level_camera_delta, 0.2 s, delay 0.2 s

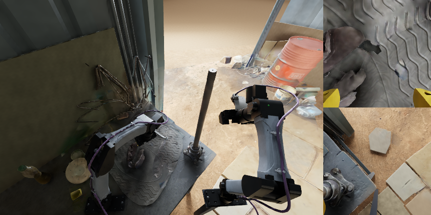R 333 559 418, -3 87 49, 100 1 3, 93. L -131 770 432, -25 94 23, 81 7 59, 62. Camera 871, -2 74 67, 100 3 0

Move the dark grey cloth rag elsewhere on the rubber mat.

L420479425500561492501
